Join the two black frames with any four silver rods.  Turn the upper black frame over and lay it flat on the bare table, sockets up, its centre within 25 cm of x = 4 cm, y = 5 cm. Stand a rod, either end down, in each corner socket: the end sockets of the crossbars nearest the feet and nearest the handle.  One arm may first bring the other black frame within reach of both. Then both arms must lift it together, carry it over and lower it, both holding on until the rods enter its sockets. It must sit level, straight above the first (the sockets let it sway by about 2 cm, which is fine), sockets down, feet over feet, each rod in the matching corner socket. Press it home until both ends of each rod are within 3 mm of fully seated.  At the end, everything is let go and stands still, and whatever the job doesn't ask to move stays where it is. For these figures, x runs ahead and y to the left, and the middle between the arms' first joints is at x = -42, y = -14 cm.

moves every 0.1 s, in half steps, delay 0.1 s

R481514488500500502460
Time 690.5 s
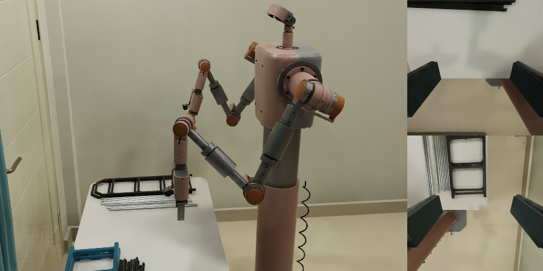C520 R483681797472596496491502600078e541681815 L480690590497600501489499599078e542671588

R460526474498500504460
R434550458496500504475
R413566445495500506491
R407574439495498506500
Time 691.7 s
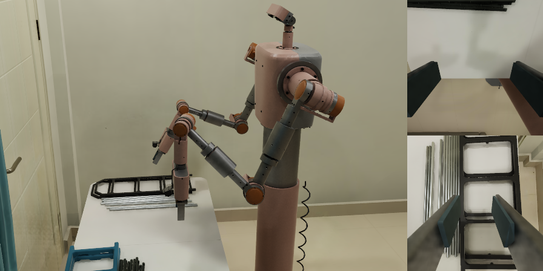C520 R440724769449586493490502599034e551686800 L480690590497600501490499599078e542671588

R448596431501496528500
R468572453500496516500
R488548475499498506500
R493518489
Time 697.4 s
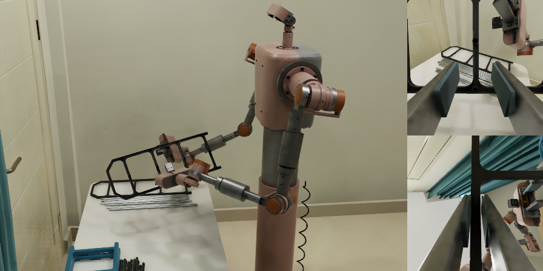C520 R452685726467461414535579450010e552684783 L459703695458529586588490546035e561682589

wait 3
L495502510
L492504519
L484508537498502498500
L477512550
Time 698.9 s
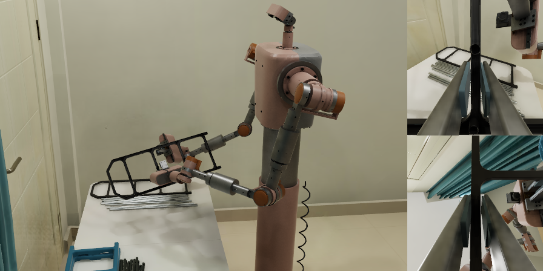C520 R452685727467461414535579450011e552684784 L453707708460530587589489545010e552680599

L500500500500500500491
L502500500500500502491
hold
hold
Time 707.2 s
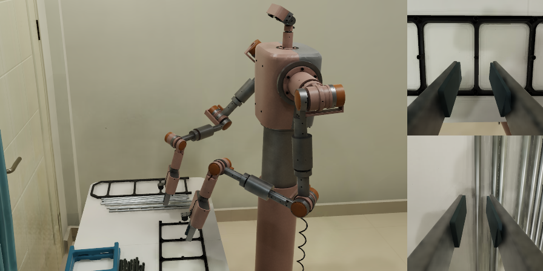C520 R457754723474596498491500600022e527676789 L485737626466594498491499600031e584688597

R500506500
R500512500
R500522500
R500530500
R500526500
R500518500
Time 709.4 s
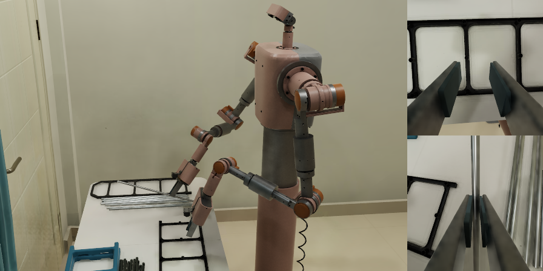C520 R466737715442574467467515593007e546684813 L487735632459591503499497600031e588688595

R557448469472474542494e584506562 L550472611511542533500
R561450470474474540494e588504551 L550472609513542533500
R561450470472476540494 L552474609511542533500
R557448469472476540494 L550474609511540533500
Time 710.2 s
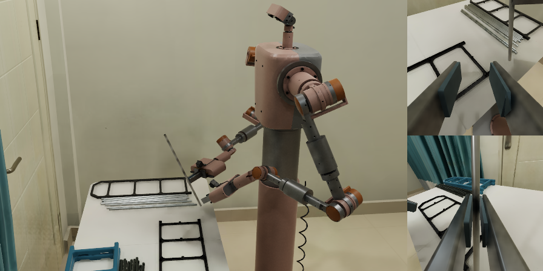C520 R487713703435510425426512566007e582686823 L503722677435558548557496582031e611685584

R549450471472478536494 L514500566504520516500
R545452472473478532494 L490514541501508506500
R530464479480484522494 L484512523
R519476486487490513494 L487508513e502506526
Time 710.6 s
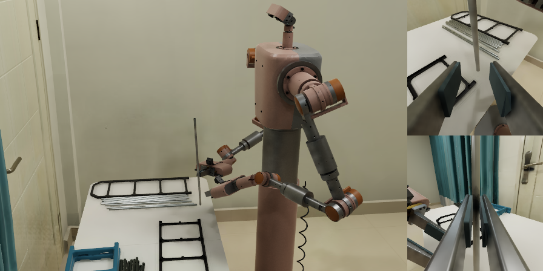C520 R497704697449481416415501552007e591687813 L506722689436550559568500574031e611685585

R509488491493494505494 L493504505e508504521
R505494494
R502496496
R504496496
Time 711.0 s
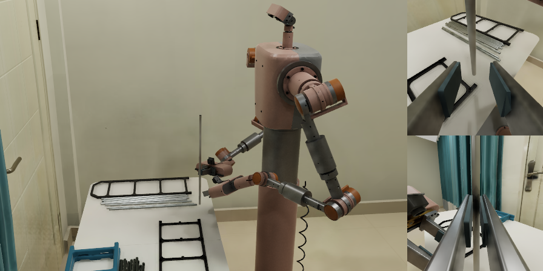C520 R498702696452476416413499550007e590688811 L504723690436550559568501573031e611686588

R504498496
R504498496
R502498498
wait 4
L494506503
L489510507
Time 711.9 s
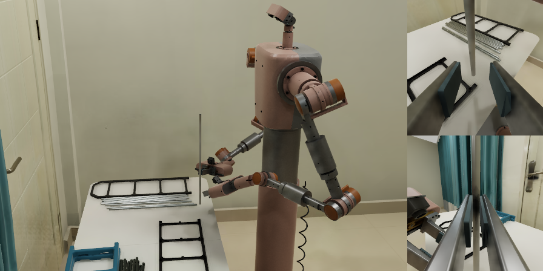C520 R498701696452475416413499550007e589688811 L504723691436550559568501573031e610686588

L478518516
L468522521502500498500
L468522521
L472518521e483508533
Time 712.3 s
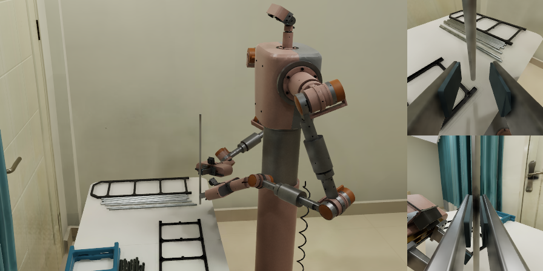C520 R498701696452475416413499550007e589688811 L500727694437550559568500573031e607687591

L480512516e493506529
L487508511
L493504505500500500470
L498502502500500500470
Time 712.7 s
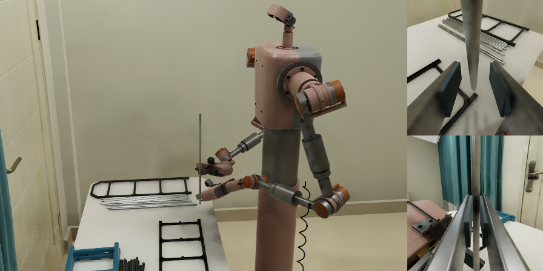C520 R498701696452475416413499550007e589688811 L497729697437550559568499574021e604688596

L500500500500500500488
L500500502500500500493
R500500500500500500519 L500500502500500500493
R502500500500500500519 L500500500500500500493
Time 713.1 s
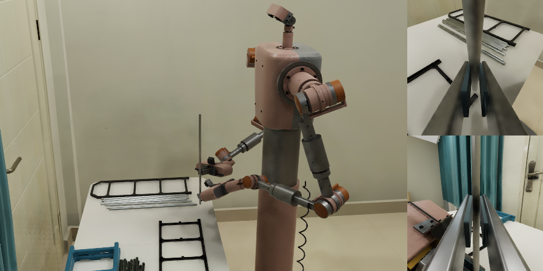C520 R498701696452475416413499550012e590688811 L496730697437550559568499573008e604688596

R512506521500500500509
R524514544 Le511500511
R491528547505508492500 L492502479500496500493e519498510
R454536544509518487500 L486504458502490500493
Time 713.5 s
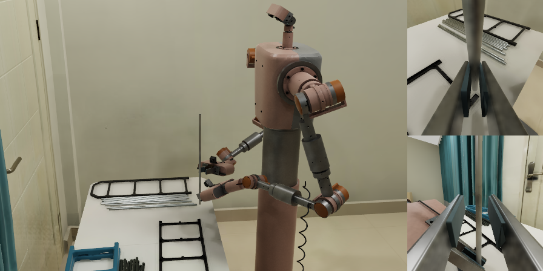C520 R500703700452476416413500550025e591687813 L496730696436550559568500574008e605688597

R413538530512524483495 L472506419500480500493
R388540519514528481495 L460510388498474500493
R376540518514530479500 L454512371498470500493
R378540518514530477500 L454512367500470500493
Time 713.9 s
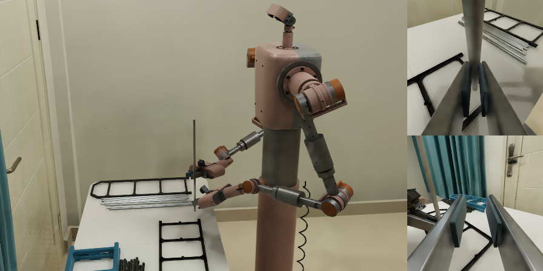C520 R482712707435491424424505565022e589687812 L489731679429550549556499583008e611687597

R381546523517532473500 L456512367498470502493
R385550527517532471500 L456512367498468502493
R393554530517532467500 L458512369498468500493
R398556533520532464500 L456512369498470500493
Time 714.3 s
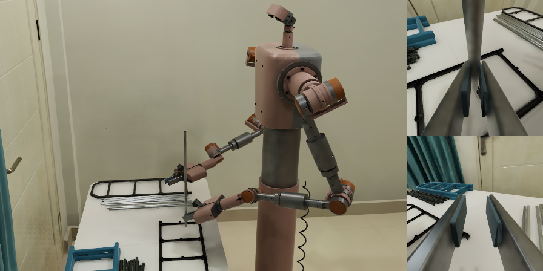C520 R458723713420514442443510581021e578689807 L480733652419550532536499593008e617686598

R417556532520528460500 L454512369498470500493
R430554534520526458500 L456512367498470500493
R453552532520524456500e416488480 L456510369500470500493
R467548529518524454500e427486461 L456510367500468500493
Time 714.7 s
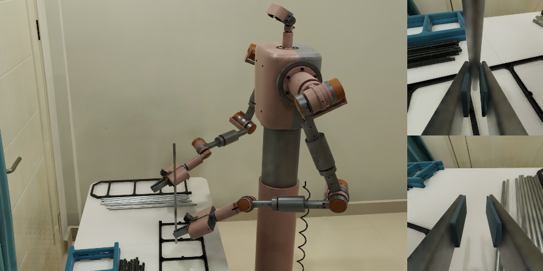C520 R442735720419545464465512593021e559688806 L472736626415550513515499599008e616686602

R492538521517522449500 L456510367498468500493
R512532517517518447500 L456512369498470500493
R531516513517514447500 L464516392498476500493
R543506510517510447500 L472520413498480500493
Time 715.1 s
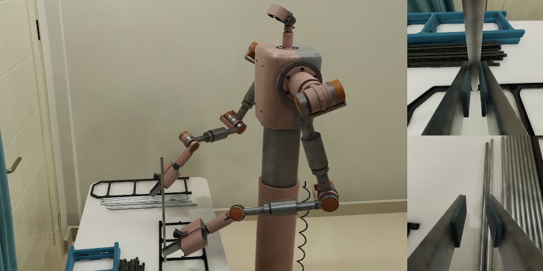C520 R442744726438576484483507598021e545685798 L463738600414550495493500600008e609688606

R554492505515508449500 L486524452498488500493
R560484504515506451500 L495522485e490502501
R546484500511502467500 L500514498e499500486
R528488499506502478500 L502506500
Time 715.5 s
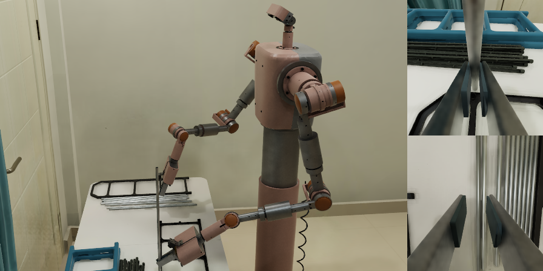C520 R453743728467594496490500599021e536680789 L459742592414550488485499599008e604688609

R512494499503500490500
hold
hold
hold
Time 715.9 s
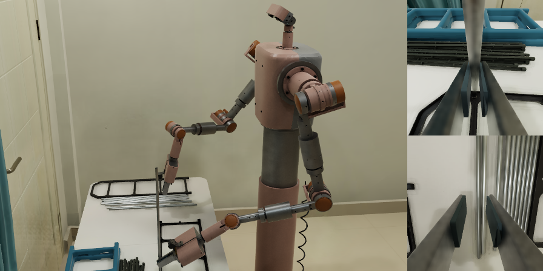C520 R456742728474596498490499600021e534679787 L460743591414550488486500599008e604688608

R500520498 L504504498
R502538496 L506506499
R503560492 L506512499
R505576490498498498500 L506516499e503500494
R505564492 L504516498e501500492
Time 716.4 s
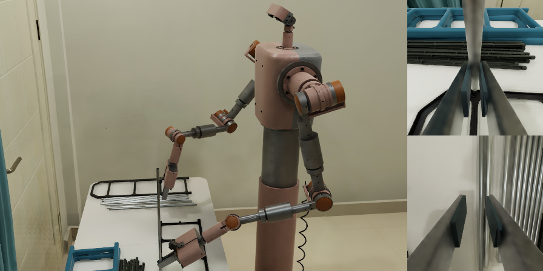C520 R455750727473596498490500599021e534679786 L460744591414550488486499599008e605688608

R504546496 L502514500
R502526496e489496505 L500508500
R502514496e487496507
R501504488
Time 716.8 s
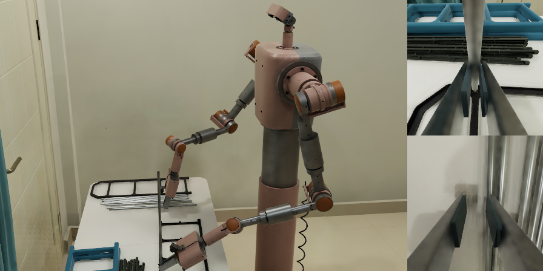C520 R457759724475597496489501599021e534679784 L461746591414550488486500599008e605688607

R502502482
R502498480
R502494478 Le501500486
R502484496 Le502500484
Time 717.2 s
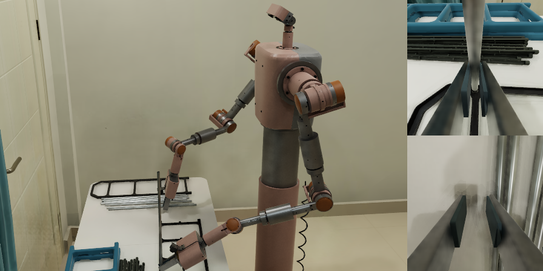C520 R457759722475597497489500599021e533678783 L461746591414550488486500599008e605688607

R498474516e489500527
R496476522e489500533
R496484526
R499492512
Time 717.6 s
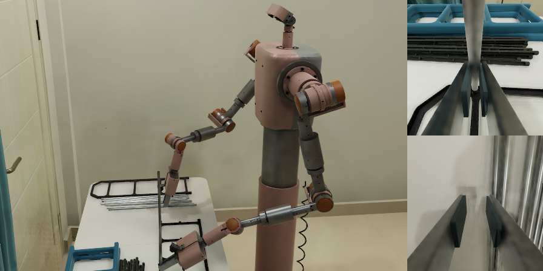C520 R457755723475597496489501599021e532678786 L461746591414550488486500599008e605688606

R500498504
hold
hold
hold
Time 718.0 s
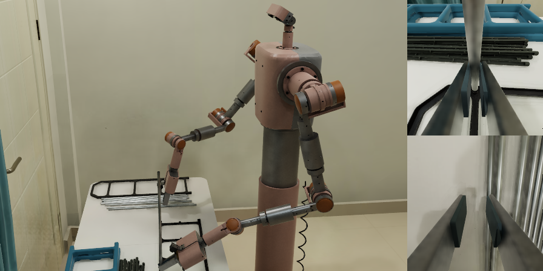C520 R456754724474597497489501599021e531678787 L461746591414550488486500599008e605688606

R498514504502500500500 L502502500
R493528509504500502500 L502506500
R497528508 L500510500
R500520502 L500512498e496500496
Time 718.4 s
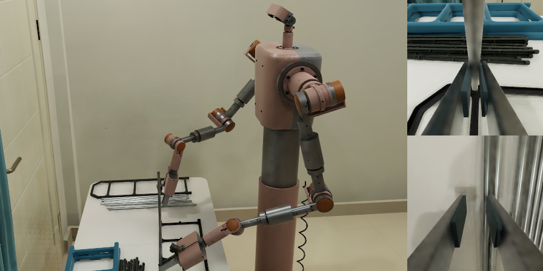C520 R455757726473596498489499599021e531678787 L461747591414550488486500599008e605688606

R501510490 L500512500e496500496
R502504482 L500512500
R504500476 L498510500
R504496478e487492493 L498512498
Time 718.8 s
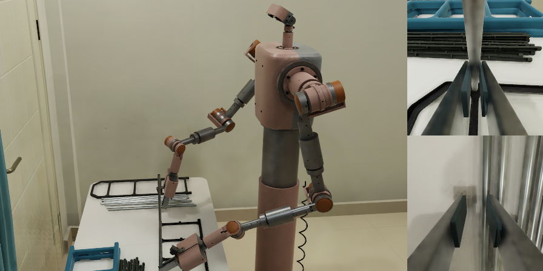C520 R455759724473596499489499599021e531678786 L461749592414550488487500599008e604688606

R500484496e487494511 L500510500
R498474516 L502508500
R496476522 L502506500
R496484524 L502506500
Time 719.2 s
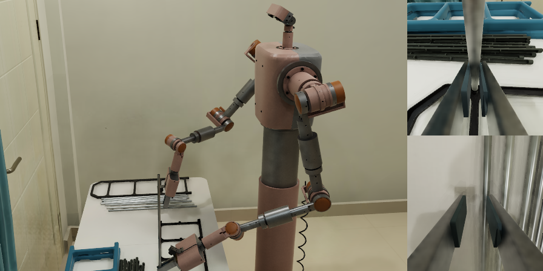C520 R456756723474596498489499599021e530677786 L460749591413549488487501599008e603689607

R497492512 L504506498
R500498504 L504506498e501500488
L502506500e501500490
L502504500
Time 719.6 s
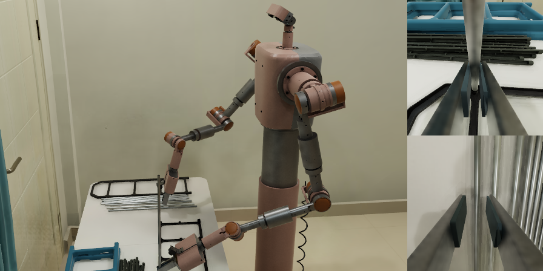C520 R455754725473596498489499599021e529677788 L460749591413549488486499599008e603689607

L504504498
L504504498
L502504500
L502504500
L502504498
L502504498
L504506498
L504504498
L502504500
L502502500
L502498498
L502490498
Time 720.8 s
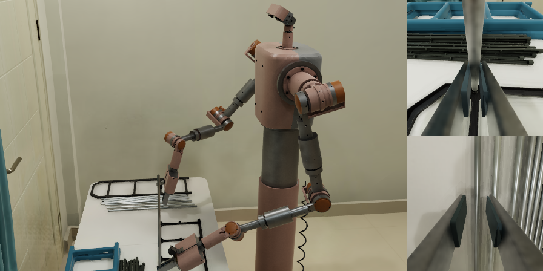C520 R455754725473596498489499599021e530677789 L460749591414549488486500599008e603688606

L502482500e509498465
L500466502e510496455
L500456500
L500466500
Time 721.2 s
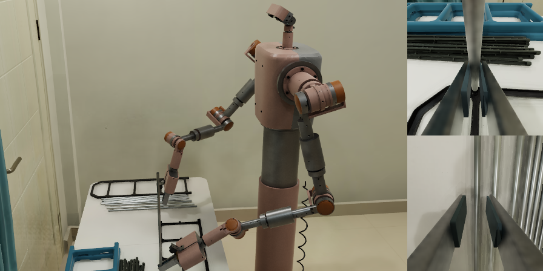C520 R455754725473596498489499599021e530677789 L461746591414550488486500599008e605688600

L498480502
L498496502
L498506502
L500506500
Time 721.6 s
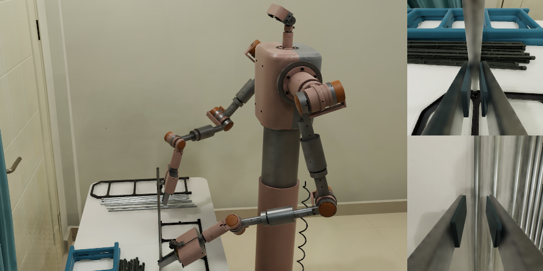C520 R455754725473596498489499599021e530677789 L461743591414550488486500599008e605688596

hold
hold
hold
R500506500 L500500500
R500512500 L500504502
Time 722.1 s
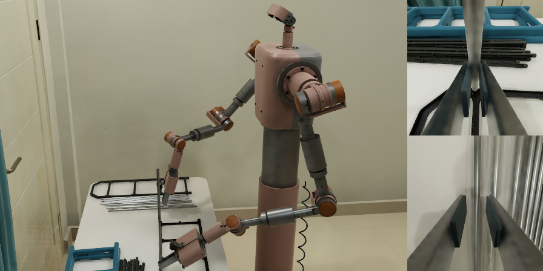C520 R455754725473596498489499599021e530677788 L461744591414550488486501599008e605688597

R498522500500502500500 L500508502
R500530500 L502514500
R502526500 L502512500
R500518500 L500508500
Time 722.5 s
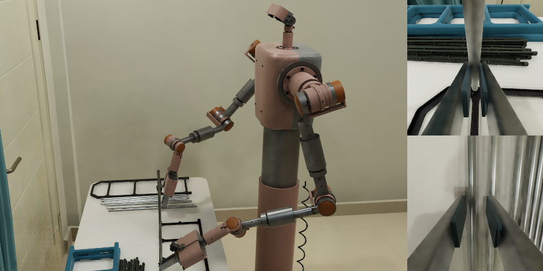C520 R455758727473596499490498599021e530677788 L461745591414550488486501599008e605688599

R500510500498502500478 Le499500492
R500504500498502498479 Le499498490
R500500500500500500493e489494507
R502502500500500500493e489496507
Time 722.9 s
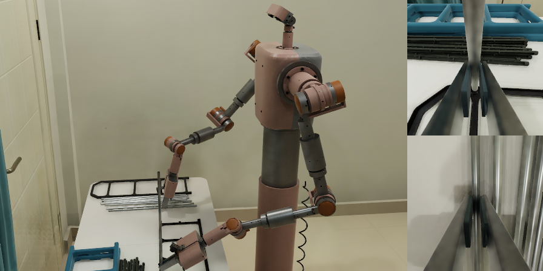C520 R455760726473596498491500600007e530677788 L461746591414550488486500599008e605688599

R500502500502498500493
hold
hold
hold
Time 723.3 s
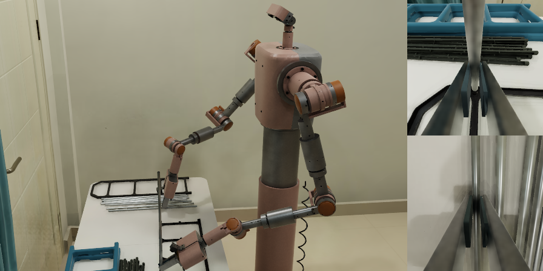C520 R455760726473596498490499600007e529677788 L461746591414550488486500599008e605688599

hold
L500504498
L502506498
L502510500
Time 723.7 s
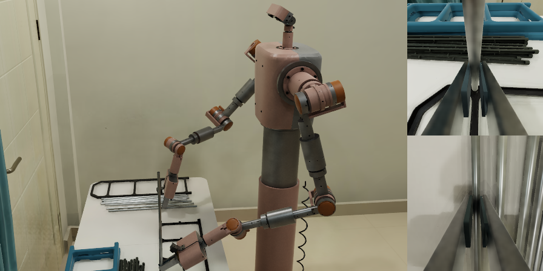C520 R455760725473596498490499599007e529677788 L461747591414550488486500599008e605688599

L500512498
L500512500e498500502
L500510500
L500512500
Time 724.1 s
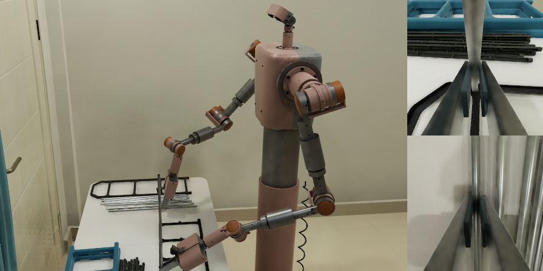C520 R455760725473596498490499599007e529677788 L461749591414550488486500599008e605688600

L500512500
L500510500
L498506500
hold
